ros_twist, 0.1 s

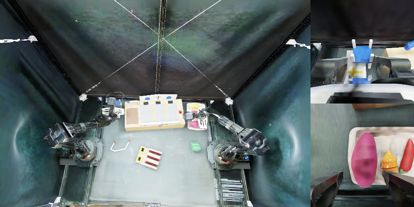R 210 -315 82, 0 -1 -100, 100 -2 0, 65. L 320 294 99, 79 -3 -61, -1 -100 4, 44. Camera -198 29 1249, 43 -2 -90, 2 -100 3

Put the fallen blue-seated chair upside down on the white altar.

right_twist: {linear: {x: 0.000, y: 0.000, z: 0.000}, angular: {x: 0.00, y: 0.00, z: 0.00}}
right_gripper: {position: 0.065}
left_twist: {linear: {x: 0.001, y: -0.002, z: -0.029}, angular: {x: 0.02, y: -0.01, z: -0.01}}
left_gripper: {position: 0.000}
